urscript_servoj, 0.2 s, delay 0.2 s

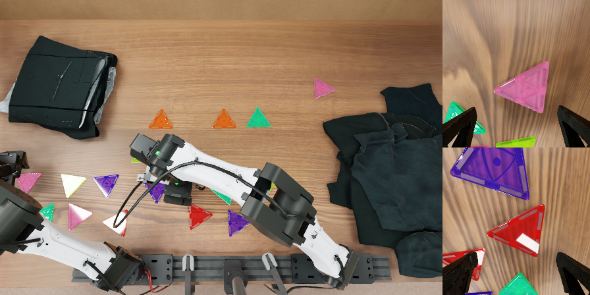R joints 61 130 104 -65 0 -21, 215 120 38, -2 -4 -100, 99 -16 -2, 85. L joints 53 120 87 -60 0 -38, 223 558 39, -2 -4 -100, 100 4 -3, 85. Camera 26 28 899, 32 0 -95, -1 -100 0
servoj([1.0581, 2.2705, 1.8068, -1.1421, -0.0042, -0.3675]) # right
rq_move(19) # right
servoj([0.9310, 2.0922, 1.5261, -1.0453, -0.0054, -0.6674]) # left
rq_move(19) # left

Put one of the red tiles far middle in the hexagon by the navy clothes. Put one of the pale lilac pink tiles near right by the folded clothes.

servoj([1.0752, 2.2686, 1.8278, -1.1342, 0.0013, -0.3876]) # right
rq_move(18) # right
servoj([0.9466, 2.0987, 1.5540, -1.0379, -0.0041, -0.7021]) # left
rq_move(18) # left
